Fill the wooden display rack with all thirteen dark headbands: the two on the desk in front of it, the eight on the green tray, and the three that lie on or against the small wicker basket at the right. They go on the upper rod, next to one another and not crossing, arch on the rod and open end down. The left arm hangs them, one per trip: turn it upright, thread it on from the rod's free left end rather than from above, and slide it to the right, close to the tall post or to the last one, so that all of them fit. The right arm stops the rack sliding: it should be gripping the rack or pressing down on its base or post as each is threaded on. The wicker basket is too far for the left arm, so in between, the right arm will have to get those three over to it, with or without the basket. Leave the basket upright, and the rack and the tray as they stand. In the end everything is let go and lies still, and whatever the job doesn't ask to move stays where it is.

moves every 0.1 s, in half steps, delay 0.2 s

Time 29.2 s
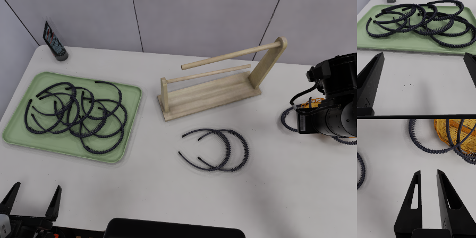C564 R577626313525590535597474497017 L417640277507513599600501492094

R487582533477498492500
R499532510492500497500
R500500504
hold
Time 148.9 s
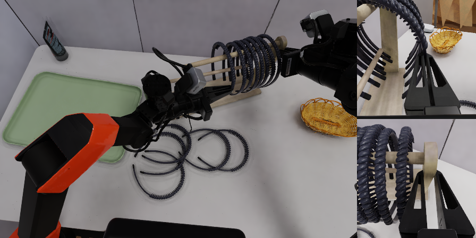C564 R565611354474551582595500531011 L537619329596499529529502404002

L508508503
L504502502
hold
hold
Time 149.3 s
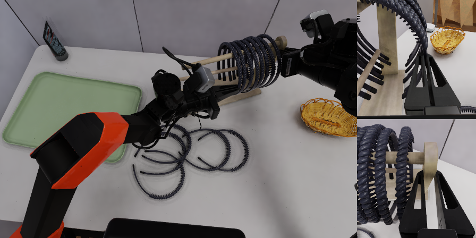C564 R565611354474551582595500531011 L539621331596500529529502404002

hold
hold
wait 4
L500500498500500500516
L500500500500500500516
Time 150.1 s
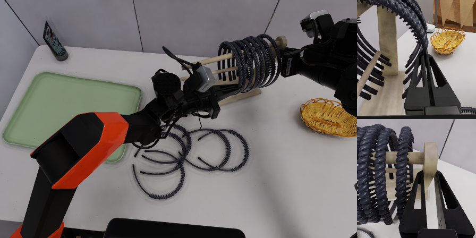C564 R565611354474551582595500531011 L539620331596499529529503404002

L500502500500500500512
hold
hold
hold
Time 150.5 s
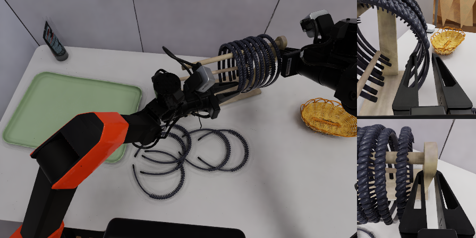C564 R565611354474551582595500531011 L539620331596499529529503404017

hold
L481500494
L461500488
L458508480496500516500
L462506479493502531500
L474506476490504543500
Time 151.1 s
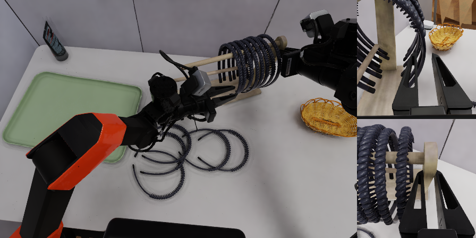C564 R565611354474551582595500531011 L535624329595505529529502404017

L480506478490506547500
L475504474491508549500
L467510469489506551500
L456516458489508553500
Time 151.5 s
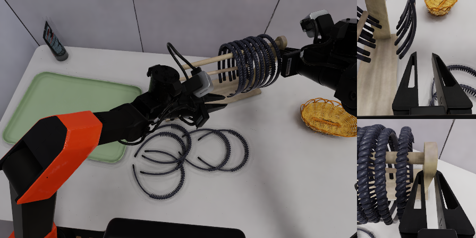C564 R565611354474551582595500531011 L529630324589539523524503403017

L449520452489510553500
L439524449487512553500
L433526446487512553500
L426530443485514554500
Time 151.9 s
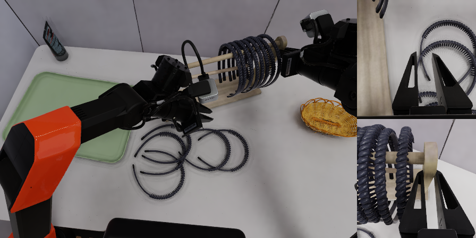C564 R565611354474551582595500531011 L519635315568572513516502401017

L424536441483516554500
L423536445485516554500
L423536445485516552500
L437532454486514543500
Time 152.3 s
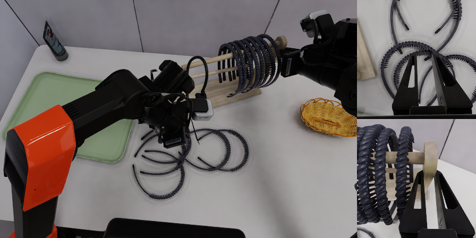C564 R565611354474551582595500531011 L503642304537593499506496400017

L448528465489512535500
L470524477492508523500
L480522484495504514500
L491514493499502506500
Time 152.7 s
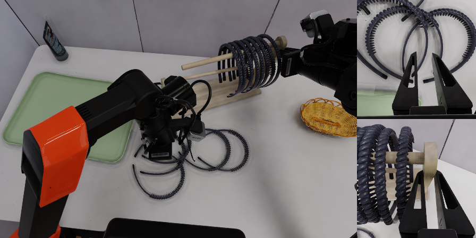C564 R565611354474551582595500531011 L492647296512599489501489401017

L496506496
hold
hold
hold
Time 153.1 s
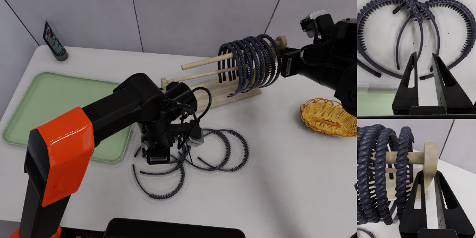C564 R565611354474551582595500531011 L491649295509599488500488401017

L502522498
L506544495
L503550490
L501546490
L499534494
L500522496
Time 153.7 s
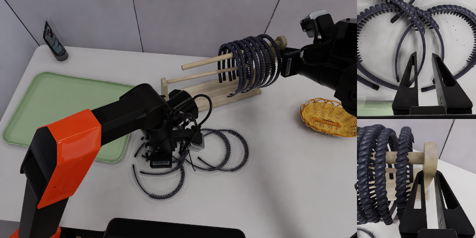C564 R565611354474551582595500531011 L492658294509599488499488401017

L500510498
L500504498
L500500500500500500484
L500500500500500500484
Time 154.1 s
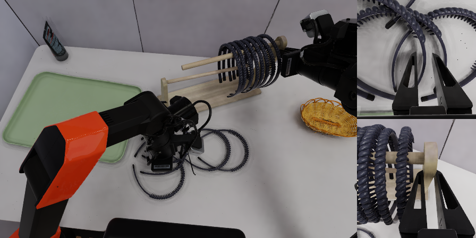C564 R565611354474551582595500531011 L492661293509599488499488401017

L500500500500500500494
hold
hold
hold
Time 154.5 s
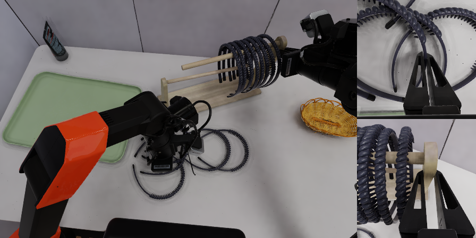C564 R565611354474551582595500531011 L492661293509599488499488401003

L500488500
L500476500
L502452502
L502436502
L504428502
L504428502
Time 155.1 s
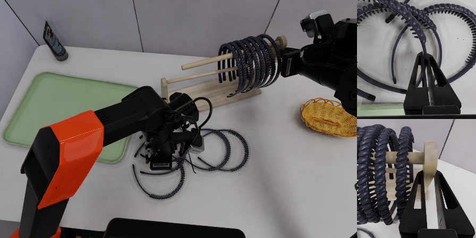C564 R565611354474551582595500531011 L492653293509599487499487401003

L504458504
L504488504
hold
hold
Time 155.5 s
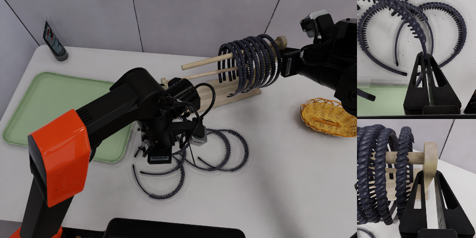C564 R565611354474551582595500531011 L492643294510599489499489401003

hold
hold
L503482506501498492498
L509462511504496484498
L516440521511490467498
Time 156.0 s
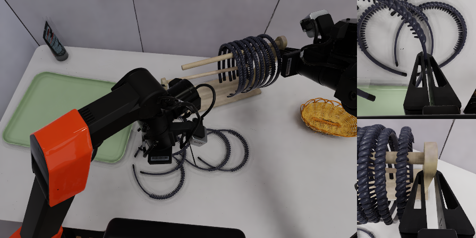C564 R565611354474551582595500531011 L492643294510599489499489401003

L517424531516486452498
L509412533519486442498
L503408532520484438498
L490416527522486436498
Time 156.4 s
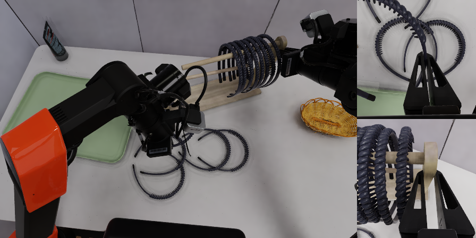C564 R565611354474551582595500531011 L497632299538593497504495400003

L482424522524488435498
L469442517522488438498
L465454513522490436498
L458470520522492440498
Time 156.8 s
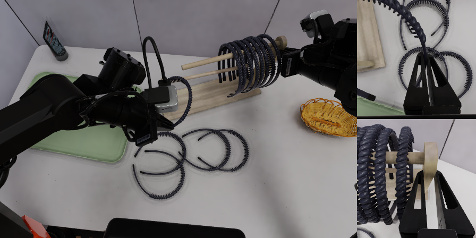C564 R565611354474551582595500531011 L496619305573567514514505401003

L454480526525492441498
L454470542529494445498
L455460554533496447498
L473454559536496456498
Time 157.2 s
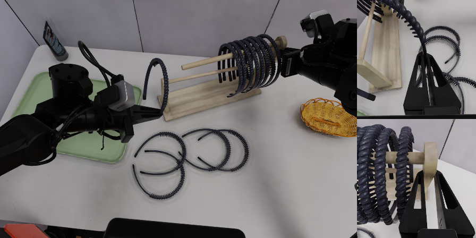C564 R565611354474551582595500531011 L490612311593529525522513403003

L493458559537496464498
L530492545520498482498
L559528535
L574536523
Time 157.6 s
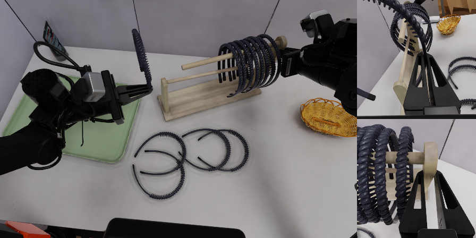C564 R565611354474551582595500531011 L488603321595499531530529409003

L576524523
L562538518
L549554513
L549564511496502500498
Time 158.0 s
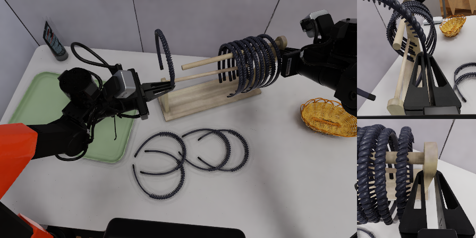C564 R565611354474551582595500531011 L501609325595499530529527408003

L557564507492502501498
L571550505490500499498
L581534503487500495498
L597518507487502495498
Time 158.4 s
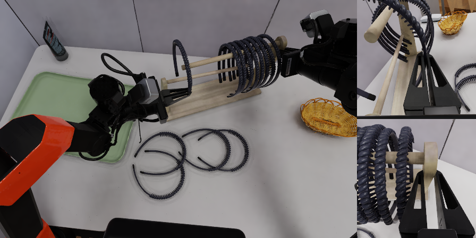C564 R565611354474551582595500531011 L512620327595501530530523407003

L608510516487502495498
L594508517492502497498
L572510517
L541512514
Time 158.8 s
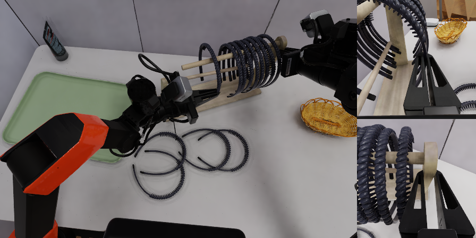C564 R565611354474551582595500531011 L530621328596499530529515406003

L521510508
L508508503
L504500502
L502496502
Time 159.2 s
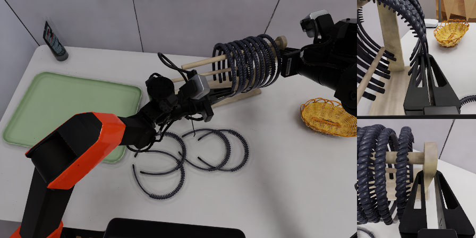C564 R565611354474551582595500531011 L536623330596500529529514405003

L502496500
hold
hold
hold
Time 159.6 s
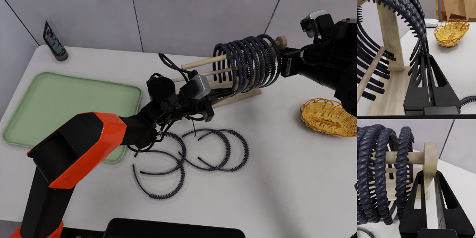C564 R565611354474551582595500531011 L536623330596500529529514405003

hold
L500498500500500500515
L500498500500500500515
L500498500500500500511
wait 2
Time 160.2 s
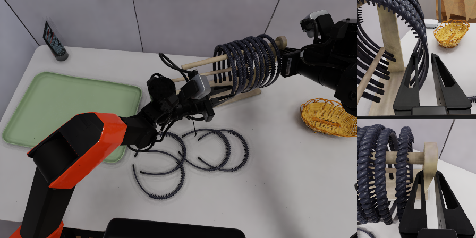C564 R565611354474551582595500531011 L536623330596500530529514405016

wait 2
L479500494
L461500488
L458506484489496513500
L464506483481494528500
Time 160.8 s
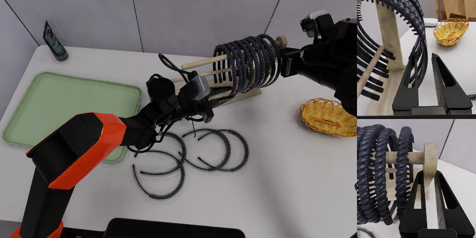C564 R565611354474551582595500531011 L534624329596501529529514405016

L477506474475494538500
L487506471474494545500
L488504459474494547500
L480510454474496547500
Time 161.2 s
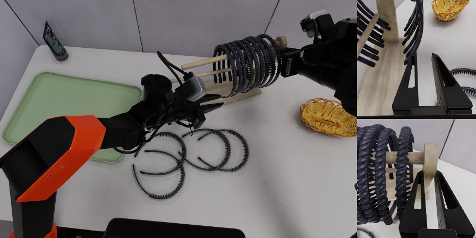C564 R565611354474551582595500531011 L529630325590531531531504405016

L469518447474498549500
L461524443475498551500
L450528436475498551500
L444530435475500551500
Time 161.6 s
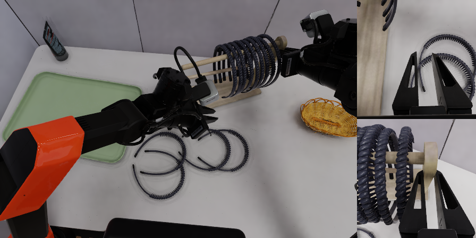C564 R565611354474551582595500531011 L522636315571566524534498406016

L436534434475500551500
L434534434477500550500
L430538434477500552500
L428538436477500552500
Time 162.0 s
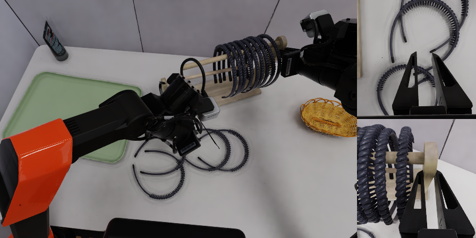C564 R565611354474551582595500531011 L509641301542590511536495407016

L439534449480500544500
L452532458483502536500
L470528475488500523500
L482526484493500515500
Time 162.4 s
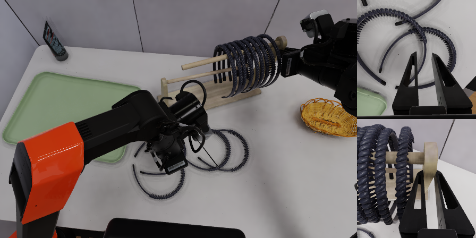C564 R565611354474551582595500531011 L496647291513599499538494408016

L491516495497500506500
L496508496
L498504498
hold
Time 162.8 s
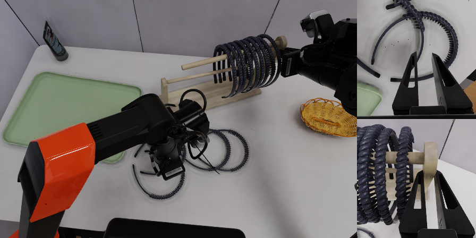C564 R565611354474551582595500531011 L494650289507600496538494408016

hold
hold
hold
hold
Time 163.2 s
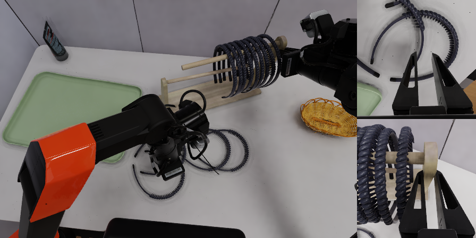C564 R565611354474550582595500531011 L494650289506600496538493408016

L502524498
L504548498
L502554496
L502548496
L502534496
L502526496
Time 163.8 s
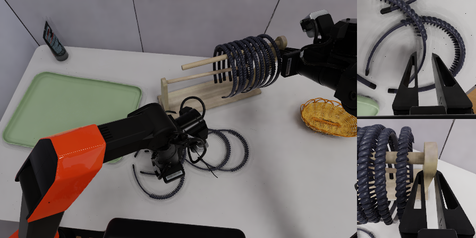C564 R565611354474550582595500531011 L495659289507600496539493408016

L502512498
L502504498
L502502500500500500484
L502502500500500498484
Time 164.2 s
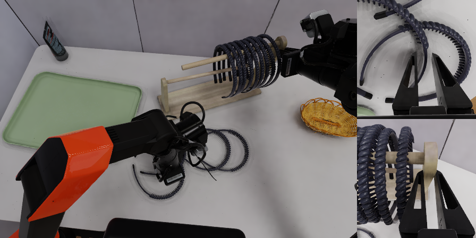C564 R565611354474550582595500531011 L494662288506600495538493408016

L502502500500498498495
hold
hold
hold
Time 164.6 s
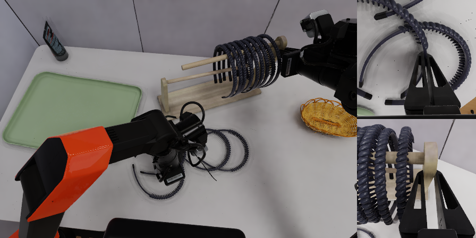C564 R565611354474550582595500531011 L495662288507600496539493408002

L500488498
L500476500
L500452500
L504436504
L504426504
L506424503
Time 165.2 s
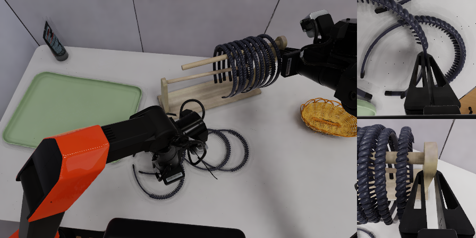C564 R565611354474550582595500531011 L494656288506600494539492408002

L504452504
L504482504
hold
hold
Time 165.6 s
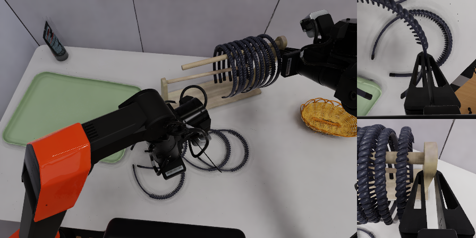C564 R565611354474550582595500531011 L495646288508600495539493408002

hold
hold
hold
hold
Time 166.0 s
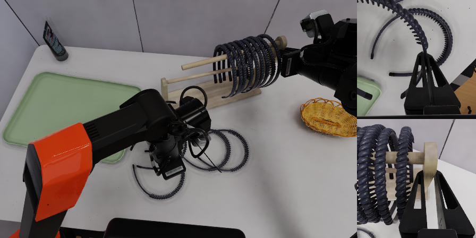C564 R565611354474550582595500531011 L495646288507600495539493408002

hold
L501480506501500494499
L503458514505500486499
L505440530509500469499
L504426544514498455499
L501418556521496442499
L497418557524496439499
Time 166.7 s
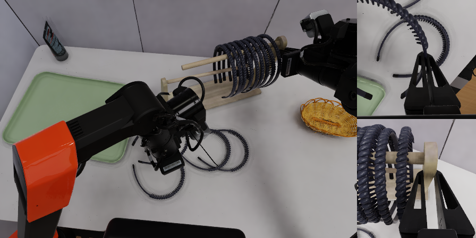C564 R565611354474550582595500531011 L497637293524597499537490408002

L491422557528496439499
L489426555530498439499
L483432552533498441499
L477436550533498445499
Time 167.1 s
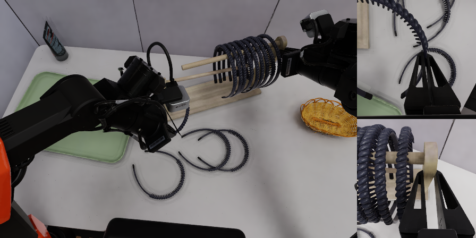C564 R565611354474550582595500531011 L498623305562577515534491406002

L468438543535500447499
L464440542537500446499
L453446533539502448499
L446450527540504450499
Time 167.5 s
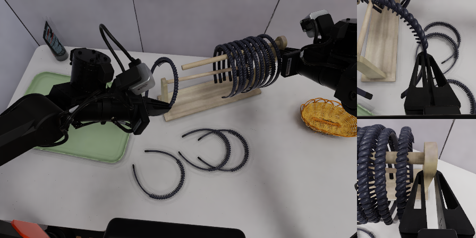C564 R565611354474550582595500531011 L494610315587541528531500405002

L456466522534504457499
L470480521533504465499
L514512521518502482499
L551540527
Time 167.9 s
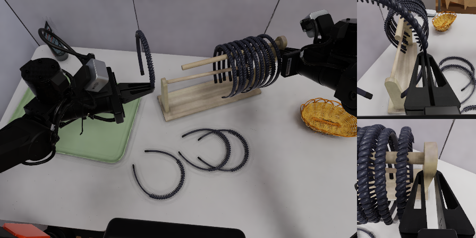C564 R565611354474550582595500531011 L487599319595503530529516406002

L572540523
L572528523
L562534520
L552550515
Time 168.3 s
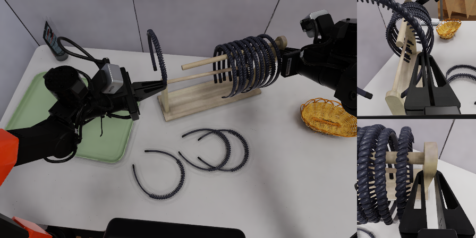C564 R565611354474550582595500531011 L498606324595502531530516406002

L549564513496500500499
L553564511494500501499
L561556506490502501499
L569546504488502499499
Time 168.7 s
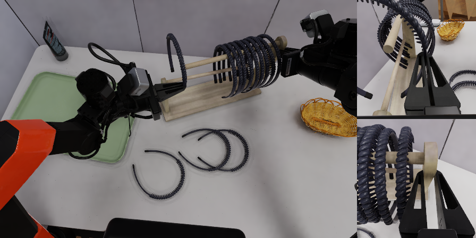C564 R565611354474550582595500531011 L508613326595500531530516406002

L587528508486500495499
L601518511483500494499
L589514512488502497499
L570514516494500501499
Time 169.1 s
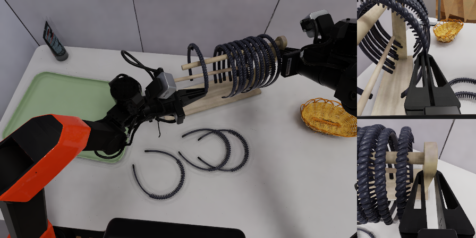C564 R565611354474550582595500531011 L523618327595500531530505405002

L540514514
L519512510
L506510503
L504504502
